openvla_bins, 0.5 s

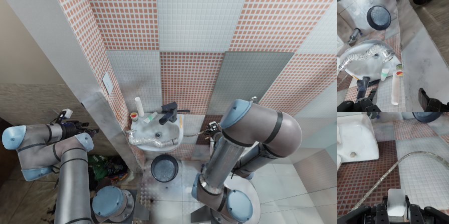R 329 145 1040, 7 -9 99, -99 -15 5, 31. L -408 83 752, 37 -2 93, -85 -41 33, 75. Camera 940, 0 -63 -78

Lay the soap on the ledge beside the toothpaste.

44 106 73 137 155 175 1 128 128 128 128 128 128 218
